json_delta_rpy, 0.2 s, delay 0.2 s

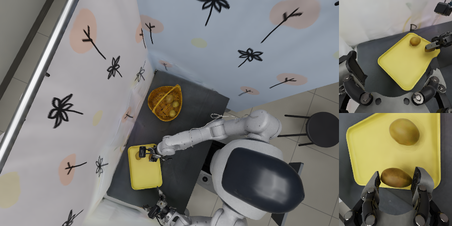R 445 163 71, 33 53 -78, 37 -84 -41, 64. L 352 354 209, 93 -24 -29, -26 -97 -1, 121. Camera 393 -28 1371, 4 -10 -99, -92 -40 0

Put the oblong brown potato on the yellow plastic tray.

{"right": {"position": {"x": 0.3, "y": -0.3, "z": 0.3}, "grip": 0.48}}
